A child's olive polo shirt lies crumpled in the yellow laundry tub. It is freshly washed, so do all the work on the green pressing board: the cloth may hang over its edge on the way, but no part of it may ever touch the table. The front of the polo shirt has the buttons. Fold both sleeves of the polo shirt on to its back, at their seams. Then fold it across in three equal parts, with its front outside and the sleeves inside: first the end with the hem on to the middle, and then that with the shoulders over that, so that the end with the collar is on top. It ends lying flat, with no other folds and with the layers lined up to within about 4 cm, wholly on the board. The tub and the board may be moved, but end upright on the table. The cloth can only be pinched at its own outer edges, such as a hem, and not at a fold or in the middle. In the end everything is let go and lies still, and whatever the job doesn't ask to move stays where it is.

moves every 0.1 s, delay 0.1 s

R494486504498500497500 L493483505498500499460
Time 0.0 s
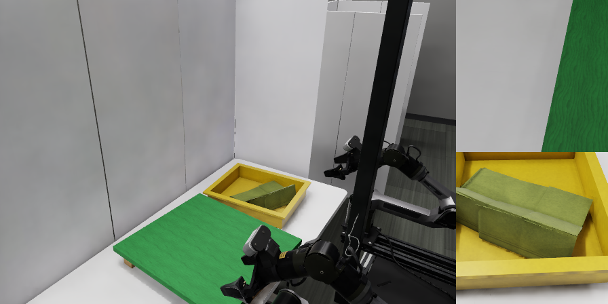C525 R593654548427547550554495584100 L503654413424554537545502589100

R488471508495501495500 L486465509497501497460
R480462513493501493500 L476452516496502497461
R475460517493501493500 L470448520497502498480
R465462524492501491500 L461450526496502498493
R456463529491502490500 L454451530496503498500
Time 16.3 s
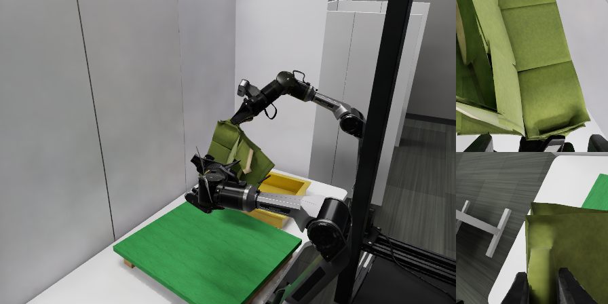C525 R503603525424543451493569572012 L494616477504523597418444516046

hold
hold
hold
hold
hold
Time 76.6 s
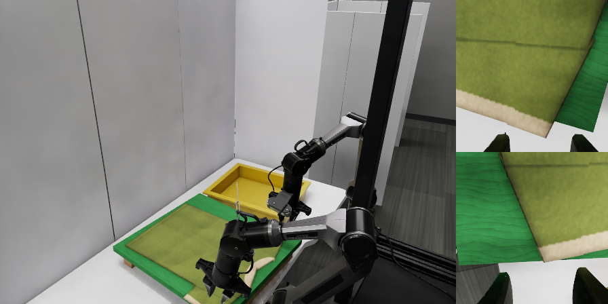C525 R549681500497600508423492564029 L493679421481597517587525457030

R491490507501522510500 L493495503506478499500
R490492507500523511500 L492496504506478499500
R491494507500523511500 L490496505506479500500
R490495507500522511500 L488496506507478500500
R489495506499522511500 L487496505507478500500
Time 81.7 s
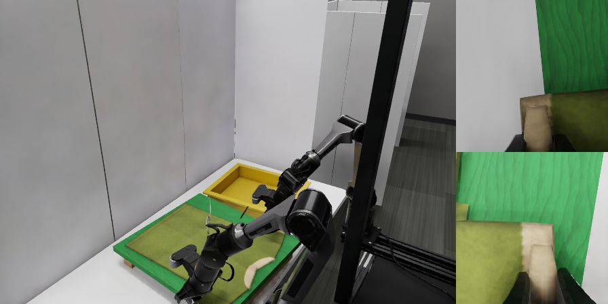C525 R533693511472593524546492588011 L476693430471593521571506571012

hold
hold
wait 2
R500487499498501499490 L500486500500499498490
R499473499495501498490 L501472500500498495490
R498461497493502498490 L501460502501498493490
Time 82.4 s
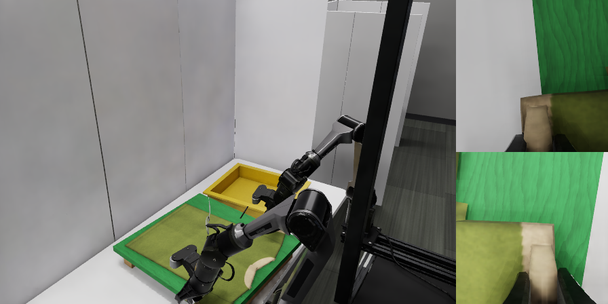C525 R533691511473594522547493588011 L476690430473594522570504571012

R498454496492502498490 L502456502500498493490
R495456490493503499490 L506458508499497495490
R491459485495504499490 L511461513498495496490
R486467478496505500490 L516469520498494498490
R483475473497506500490 L519475525498494499490
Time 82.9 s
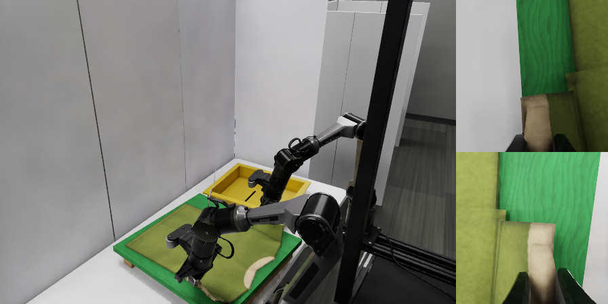C525 R529675507473595517551500586011 L479676435481596520567498574012

R481491468498506500490 L520487528499494500490
R481502467499506501490 L520497529499493501490
R482513469499506500490 L518508528500493502490
R482519472500505499490 L516517526501493503490
R488513482500503500520 L509514517501496503519
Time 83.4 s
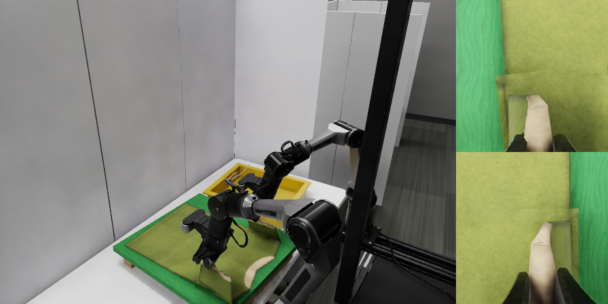C525 R520677495475595517558501581011 L488676446480597517560499580012

R495504491501502500520 L503506509501498502519
R498497496500501501515 L499500504501500502513
R498495498 L498498502
R499495498 L498498502
R499496498 L498499501
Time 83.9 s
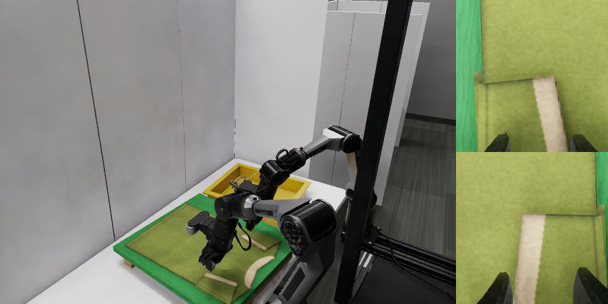C525 R519679493475595518559500580030 L489678448479596517559499581029

R499496499 L499499501
R501481499498497503500 L497485507500497500500
R502465498495493506500 L495472512500495499500
R506462501492488505500 L489475518501488496500
R511466504491484502500 L484486521501483493500
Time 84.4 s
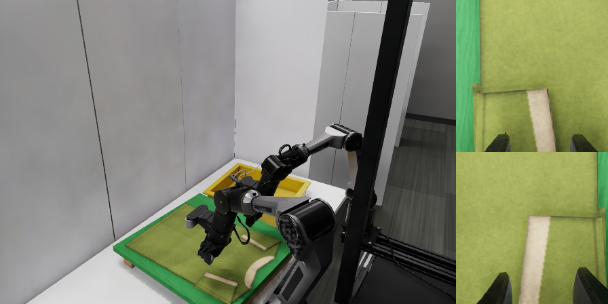C525 R519671492470594513554506584030 L487672452478596517555498584029

R515475506491482500500 L480497523502479491500
R517481508492482499500 L478500525503477491500
R516481508492481501500 L477501526504476491500
R516480507491481503500 L477500527505476491500
R516479507491481505500 L476500527505476491500
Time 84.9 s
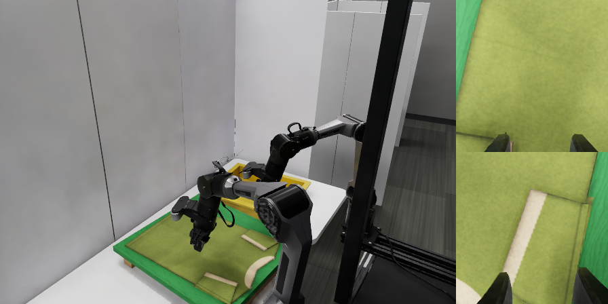C525 R525663496470595498535513593030 L478672462482597514531492595029

R515478507491482507500 L476500527506477492500
R515477507491482509500 L476501527506477492500
R515477507492482510500 L475501527506477492500
R515477507492483512500 L475500528507476492500
R515477507493483513500 L475500528507476492500
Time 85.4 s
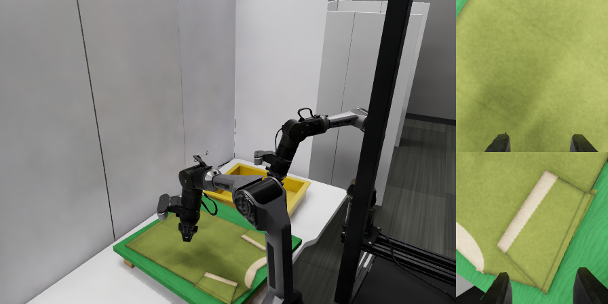C525 R532655500465592480510525596030 L468674475486598517499483599029

R515476507494484515500 L475500528508477492500
R515475507494485517500 L474500528508477493500
R515475508495486519500 L474500528509477493500
R514475508496487520500 L474499528509478493500
R514474508498488521500 L473499528510478492500
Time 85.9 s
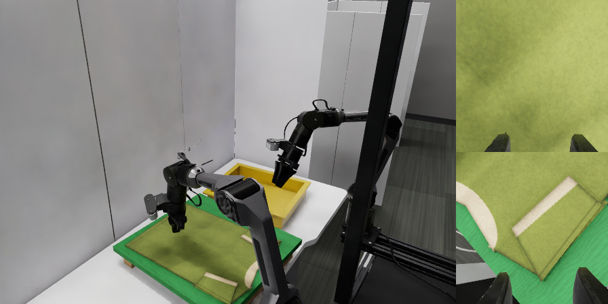C525 R539646504455582466484530594030 L457676488487597523467474591029

R514474509499489522500 L473499529510478492500
R514474509500490524500 L473499529510479492500
R514475509501492524500 L475499528510480493500
R508481506501495518500 L484498517507486495500
R507483505502497516500 L486498514507488495500
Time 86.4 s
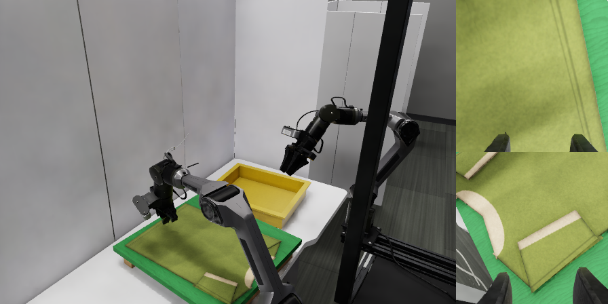C525 R546637508440568458462522590030 L446678501487594532441467574029

R506484506502498516500 L485497514507489495500
R507484506502498516500 L484497514507489495500
R504487504501499512500 L489496509505492496500
R503488503501499511500 L492496506504493497500
R502489504501500510500 L493496506504494497500
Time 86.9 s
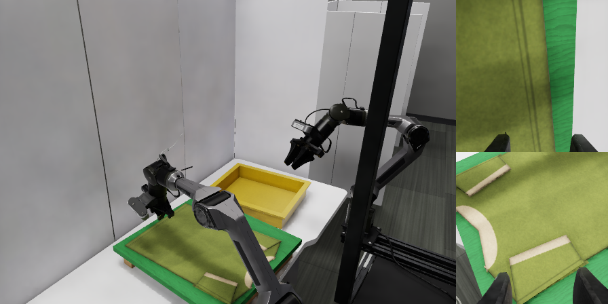C525 R549632509431558457455511589030 L440679508486592537430464562029

R503490504501500510500 L492496506505494497500
R502490503501501509500 L493496505504495497500
R502491503501501509500 L493496504504495498500
R502491504500501508500 L493495504504496498500
R502491504500501508500 L493495504504496498500
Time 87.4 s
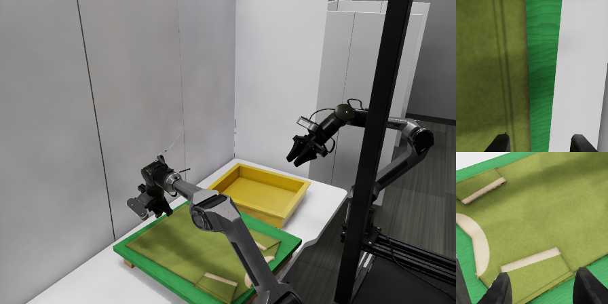C525 R551630511426553458453504588030 L438679511485591540425463555029

R501492502500501507500 L494495503503496498500
R501494501500500505500 L496495500502498498500
R499496501499501504500 L498495498
R499496501499501503500 L499495497
R499496501498501503500 L499495497
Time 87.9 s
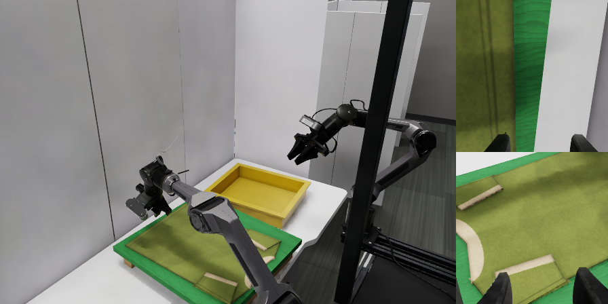C525 R551629511424551459453501588030 L436680512485590541423463552029

R499496501498501503500 L499495498
R499497501 L500495498
R499498500 L500497499
hold
hold
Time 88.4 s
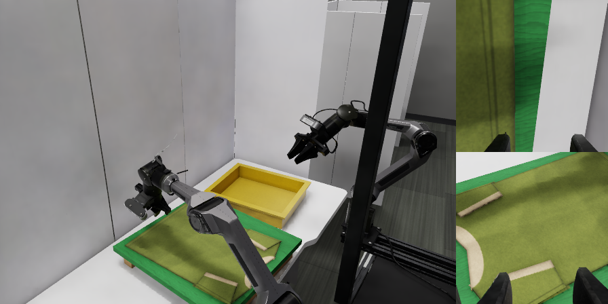C525 R551628511423548459453501588030 L436679512486590542422464551029

hold
hold
L501509494498501499500
L503518488495502497500
L503517489496501497500
L500518495497501498500
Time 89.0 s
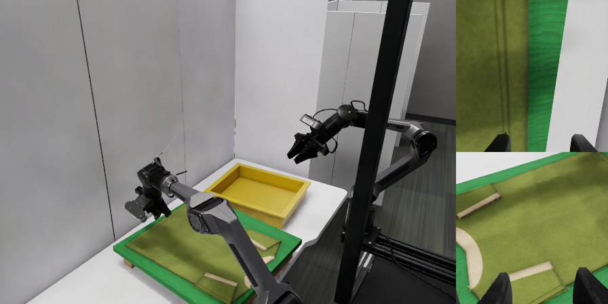C525 R551628511423548459453501589030 L437682510488591539422467553029

L499518501
L499519504499500499500
L499515504
L498513505
L497510506
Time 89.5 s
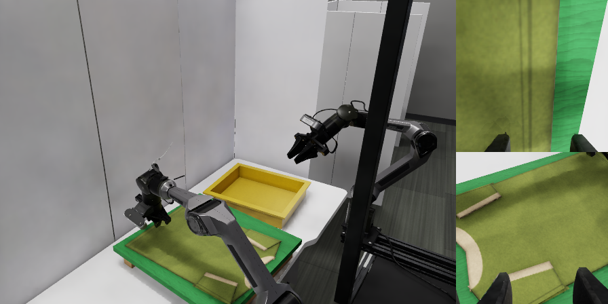C525 R551628511423548459453501589030 L437688509491593536422471555029

L497509507500500501500
L498509507
L499510507
L500510506
L501509506
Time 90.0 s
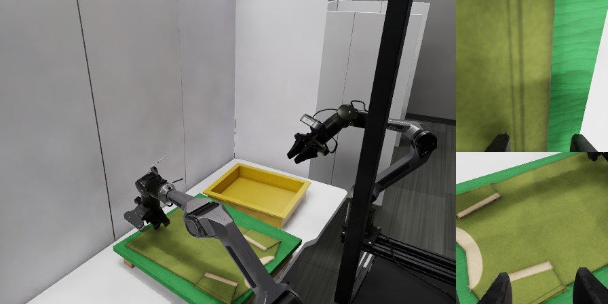C525 R551628511423548459453501589030 L436692510491593537422470555029

L501506505
L502506504
L502506504499500500471
L502506503499500499471
L503505503499500499486
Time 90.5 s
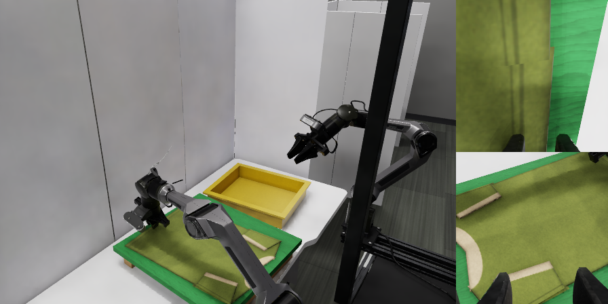C525 R551628511423548459453501589030 L435692511490592537422470555012

L503504502499500500489
L503503502499500500489
L503503501499500500489
L502503500
L501503500
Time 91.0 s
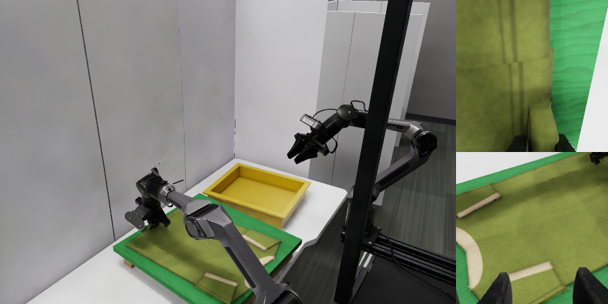C525 R551628511423548459453501589030 L436692512491593537422470555012

L501503500
L500502499
L501502500
L501502500
L501502500
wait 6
L505482496504500504490
L509463492507500509490
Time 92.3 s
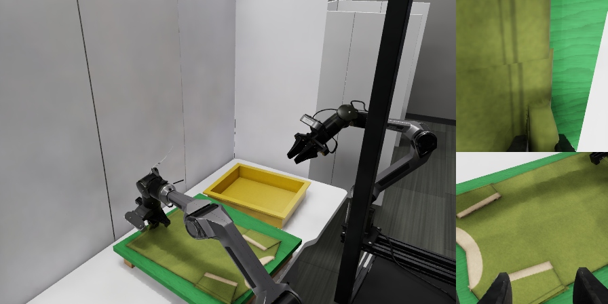C525 R551628511423548459453501589030 L436692511490592537422470554012

L513447489508500511490
L512432490510501513490
L512426489510501513490
L514428487508501512490
L518433484507500511490
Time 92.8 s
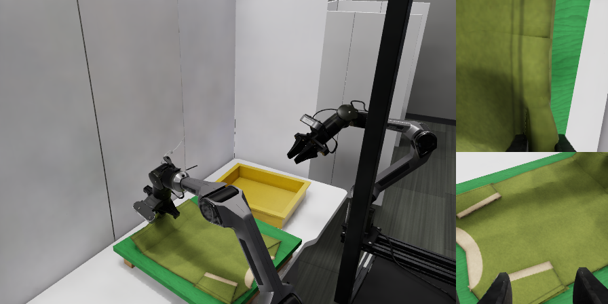C525 R551628511423548459453501589030 L445673506481588544426458552012

L521437481507500509490
L526443478506499508490
L529446475506499507490
L531457474504499505490
L530467475504499504490
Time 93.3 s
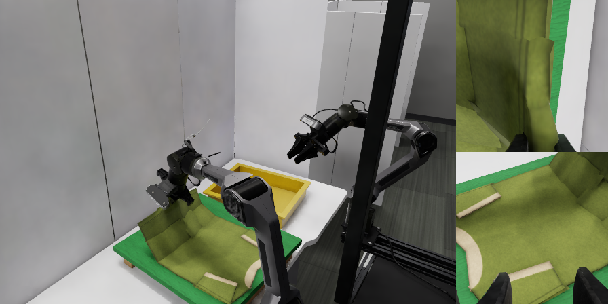C525 R551628511423548459453501589030 L458655497475585547429451551012

L526475478503499503490
L526484478502499502490
L527489478
L525492479502499502490
L523499480503499502490
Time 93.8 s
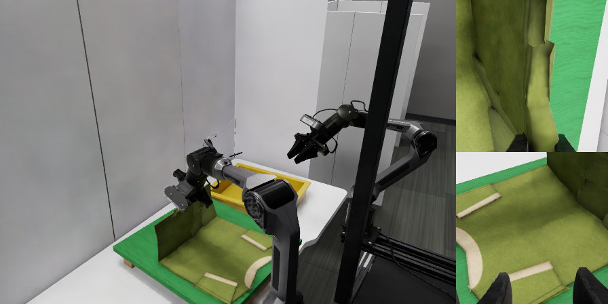C525 R551628511423548459453501589030 L472654487476586546429453552012

L523504481503499502490
L520506483503499502490
L519509485503499502490
L518513486504499503490
L515513488504499503490
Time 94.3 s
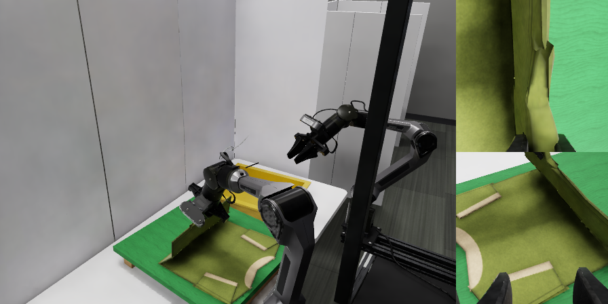C525 R551628511423548459453501589030 L484662478477587544428454552012

L513516489504499503490
L512519490504499503490
L510518492504499503490
L508521494504499503490
L507523496504500502490
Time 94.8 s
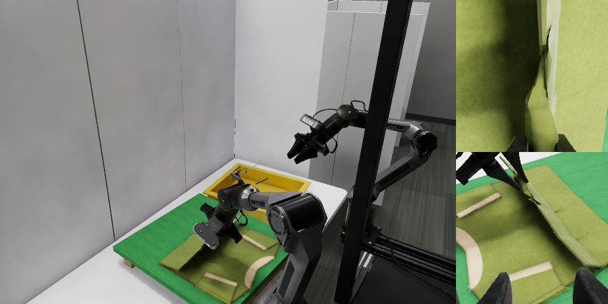C525 R551628511423548459453501589030 L491675472477587544427455552012

L506522497504500502490
L501509500504500502519
L497499504504499502519
L495495504503499502514
L495494504502499502500
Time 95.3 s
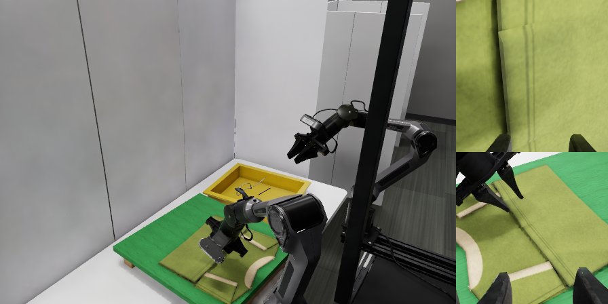C525 R551628511423548459453501589030 L494682470477586545428454551029

L495494504
L495493504
L496494504
L509483497500501499500
L523473489498502497500
